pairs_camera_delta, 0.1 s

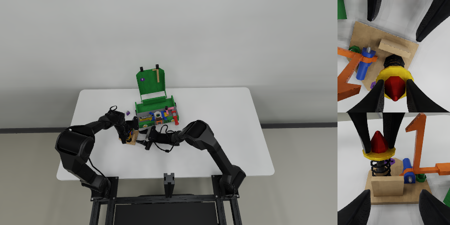R -167 140 1019, -93 -1 38, 21 -84 50, 51. L -236 127 982, 1 50 87, 18 85 -49, 21. Camera 991, 1 -50 -87

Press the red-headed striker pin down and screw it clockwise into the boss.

R: position x=-5 y=+7 z=-2 rotation rx=+0.6 ry=-1.2 rz=-1.0 grip=+2 | L: position x=+0 y=+2 z=+0 rotation rx=+0.0 ry=+0.0 rz=-0.6 grip=-21
